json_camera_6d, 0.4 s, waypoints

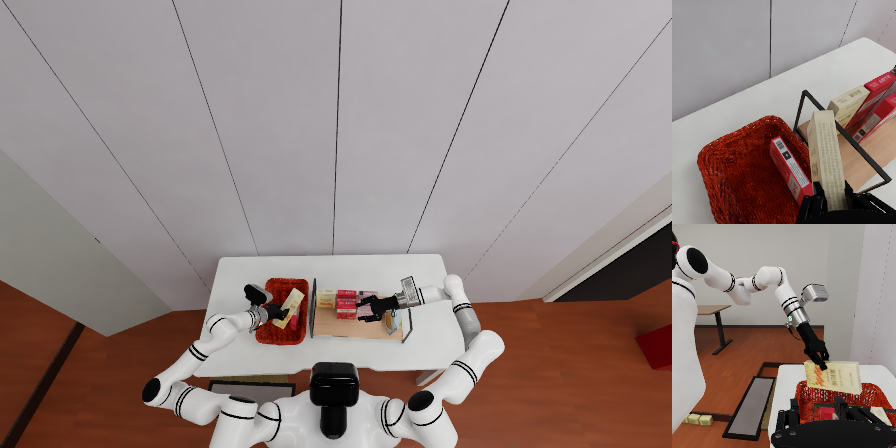R 88 310 1031, -94 29 17, -13 -78 61, 42. L -204 335 1144, 41 9 91, 83 38 -42, 21. Camera 1344, 3 -62 -78
{"right": {"position": [0.088, 0.310, 1.031], "rotation": [-0.306, -0.556, -0.772, -0.129, -0.780, 0.613], "gripper": 0.042}, "left": {"position": [-0.204, 0.335, 1.144], "rotation": [0.377, -0.922, -0.082, 0.828, 0.376, -0.416], "gripper": 0.021}}

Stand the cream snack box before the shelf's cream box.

{"right": {"position": [0.085, 0.310, 1.022], "rotation": [-0.264, -0.567, -0.781, -0.147, -0.776, 0.613], "gripper": 0.042}, "left": {"position": [-0.140, 0.343, 1.080], "rotation": [0.464, -0.806, -0.368, 0.550, 0.588, -0.594], "gripper": 0.016}}
